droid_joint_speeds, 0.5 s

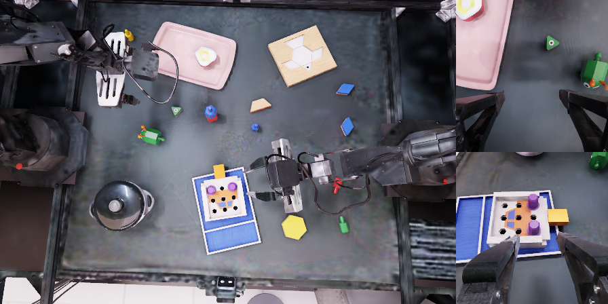R joints 9 2 52 -3 -25 1, -74 -44 78, -16 84 -52, 98 19 1, 41. L joints 34 -16 47 -8 45 40, 143 227 90, 5 -25 -97, -100 3 -6, 69. Camera -104 4 708, 15 1 -99, 4 -100 0

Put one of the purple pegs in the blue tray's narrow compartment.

[0.00, 0.12, -0.04, 0.01, -0.08, -0.01, 0.40, 0.00, 0.00, 0.00, 0.00, 0.00, 0.00, 0.00]
